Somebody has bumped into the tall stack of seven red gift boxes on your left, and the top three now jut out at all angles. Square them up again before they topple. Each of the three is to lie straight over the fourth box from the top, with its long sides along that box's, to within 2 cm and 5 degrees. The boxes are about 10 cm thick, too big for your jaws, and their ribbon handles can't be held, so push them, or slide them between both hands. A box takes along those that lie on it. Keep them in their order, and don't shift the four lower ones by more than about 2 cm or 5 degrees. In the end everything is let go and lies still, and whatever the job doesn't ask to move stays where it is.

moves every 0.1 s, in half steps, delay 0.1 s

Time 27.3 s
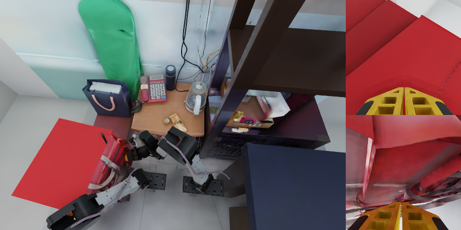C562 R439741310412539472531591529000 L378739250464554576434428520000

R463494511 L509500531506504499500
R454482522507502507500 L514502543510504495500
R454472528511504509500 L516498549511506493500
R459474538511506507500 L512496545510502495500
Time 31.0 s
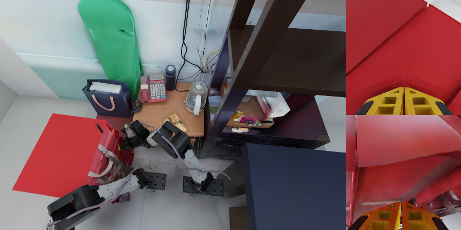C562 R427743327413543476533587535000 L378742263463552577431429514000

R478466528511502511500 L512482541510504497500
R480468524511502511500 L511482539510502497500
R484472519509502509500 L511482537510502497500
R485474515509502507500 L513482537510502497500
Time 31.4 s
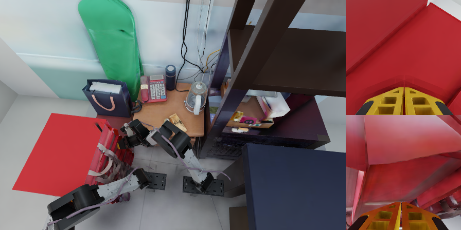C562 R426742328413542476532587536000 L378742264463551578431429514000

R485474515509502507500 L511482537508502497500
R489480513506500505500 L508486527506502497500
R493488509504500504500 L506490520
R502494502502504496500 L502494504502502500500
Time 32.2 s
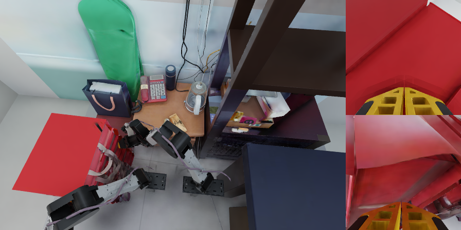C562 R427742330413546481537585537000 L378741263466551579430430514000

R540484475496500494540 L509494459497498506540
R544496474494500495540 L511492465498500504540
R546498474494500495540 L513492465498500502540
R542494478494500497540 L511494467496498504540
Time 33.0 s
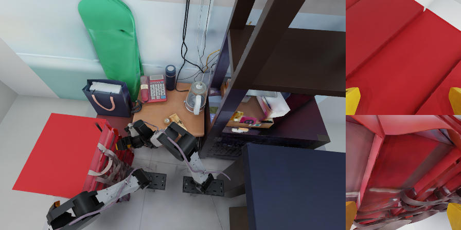C562 R433739327413547483539585537093 L379739255465551578431429515093

R536492479 L512496475
R531494481 L508496481
R527494482494498499500 L507498485
R524498480494496499500 L507500489
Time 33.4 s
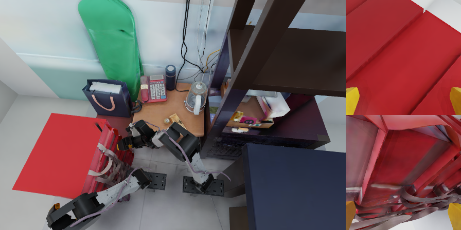C562 R434739327413547483539585537093 L380738254465551578432429516093

R524498480494496499500 L505498490
R524498480494498499500 L505498490
R524498480494498499500 L505498490
R519496486 L505500490
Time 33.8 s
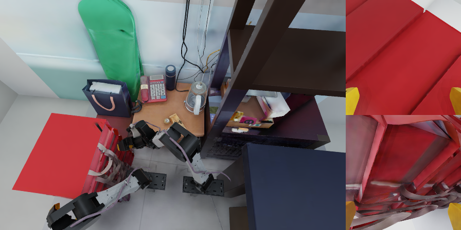C562 R436739326414547482539585536093 L381738253464551578432429516093

R509496491 L503500494
R506500496
R504504496
R504504498
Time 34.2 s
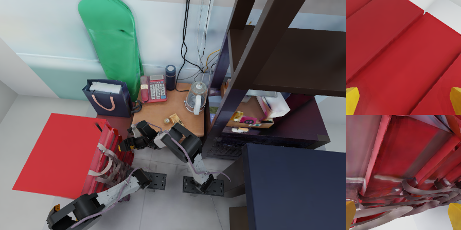C562 R437738325414547481538585536093 L381738252464551578432429515093

hold
hold
hold
hold
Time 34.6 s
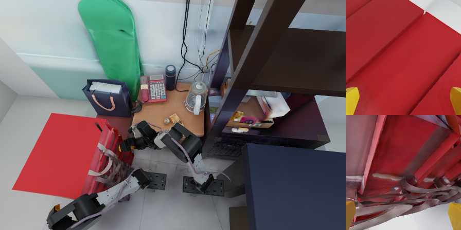C562 R437738325414547481539585535093 L381738252464551578432429515093

hold
hold
hold
hold
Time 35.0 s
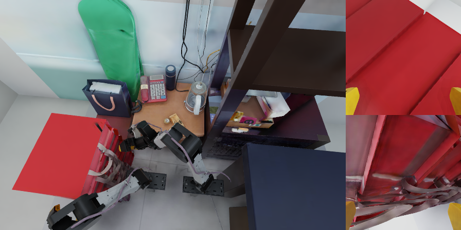C562 R437738325414547481539585535093 L381738252464551578432429515093

hold
hold
hold
hold
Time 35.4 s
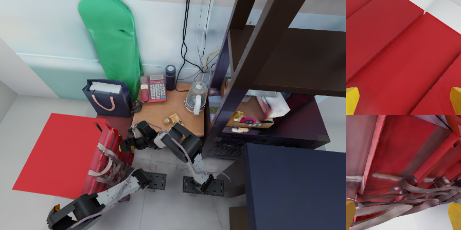C562 R437738325414547481539585535093 L381738252464551578432429515093

hold
hold
hold
hold
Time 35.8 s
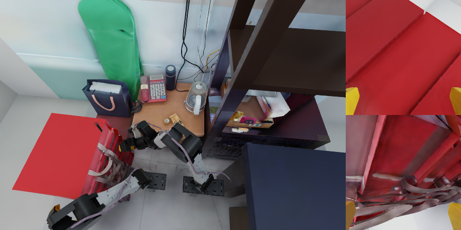C562 R437738325414547481539585535093 L381738252464551578432429515093

done
